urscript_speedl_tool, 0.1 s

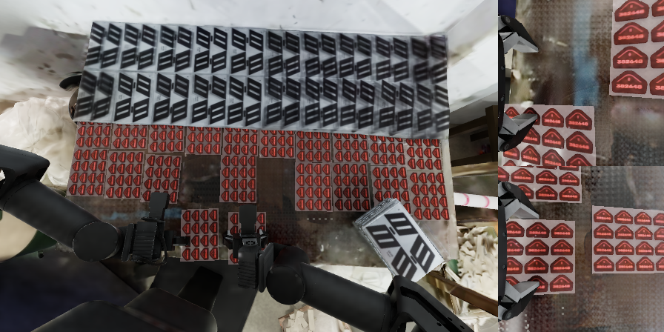R -15 748 -94, -8 97 21, 100 8 2, 96. L -255 753 -120, -4 98 -17, 100 4 -2, 96. Camera 751, 0 99 17, 100 0 0

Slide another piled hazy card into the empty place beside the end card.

speedl(in_tool([0.058, -0.062, 0.013, -0.36, 0.09, 0.14]), a=5) # right
rq_move(30) # right
speedl(in_tool([-0.015, 0.039, -0.006, -0.09, -0.01, 0.03]), a=5) # left
rq_move(31) # left
